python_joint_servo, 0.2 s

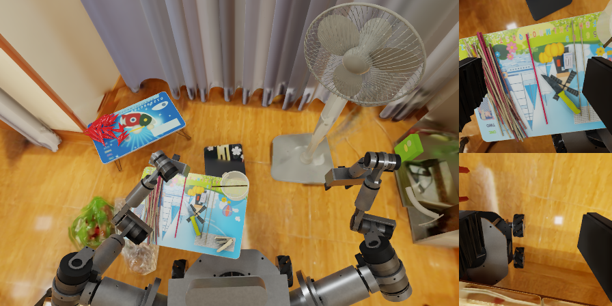R joints 126 -76 -53 -107 12 147 -9, 348 -441 365, 4 3 -100, 2 -100 -2, 72. L joints 37 99 -72 -84 -17 114 -29, 463 213 320, 21 -4 -98, -36 -93 -4, 72. Camera 4 -15 1507, 41 0 -91, -4 -100 -2
right.servo_j([2.193, -1.335, -0.924, -1.874, 0.204, 2.558, -0.154])
right.gripper.move(0.072)
left.servo_j([0.654, 1.723, -1.264, -1.469, -0.298, 1.995, -0.514])
left.gripper.move(0.072)

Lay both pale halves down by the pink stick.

left.servo_j([0.661, 1.762, -1.058, -1.270, -0.417, 1.786, -0.605])
left.gripper.move(0.071)
